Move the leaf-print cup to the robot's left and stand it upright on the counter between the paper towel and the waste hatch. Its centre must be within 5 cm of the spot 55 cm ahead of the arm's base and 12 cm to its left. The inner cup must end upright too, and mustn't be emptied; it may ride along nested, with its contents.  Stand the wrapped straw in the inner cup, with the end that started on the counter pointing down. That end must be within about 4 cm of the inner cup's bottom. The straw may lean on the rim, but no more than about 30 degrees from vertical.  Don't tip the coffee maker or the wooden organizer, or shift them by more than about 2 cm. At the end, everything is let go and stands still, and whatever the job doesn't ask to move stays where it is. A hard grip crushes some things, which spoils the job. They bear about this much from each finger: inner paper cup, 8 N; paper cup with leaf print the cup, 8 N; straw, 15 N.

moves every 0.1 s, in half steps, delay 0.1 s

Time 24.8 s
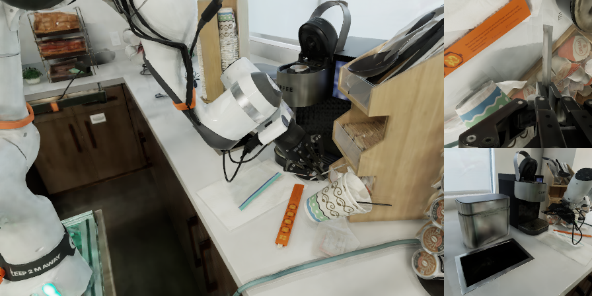C529 R554605393558579481572460556009e437485361

R412464465519500533500
R420474466519498530500
R414476465523498531500
R425482471522498527500
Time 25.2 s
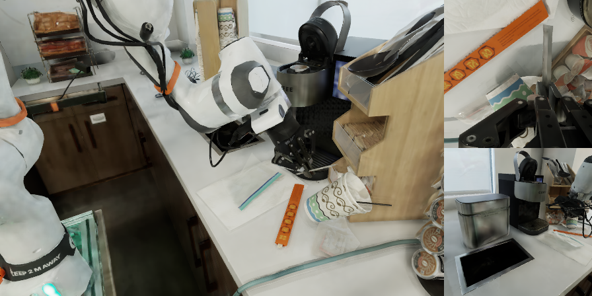C529 R543601388544589487580469552009e428480357

R414488468525498531500
R429492472522496525500
R407494463525498533500
R390510456531498542500
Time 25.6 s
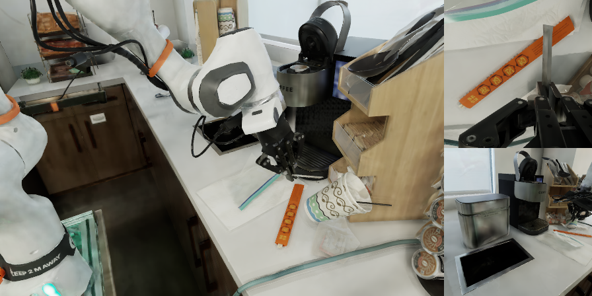C529 R531601384528596498584476548009e419476355

R373522452535498547500
R375536450537498547500
R383548451537500543500
R405548458534500537500
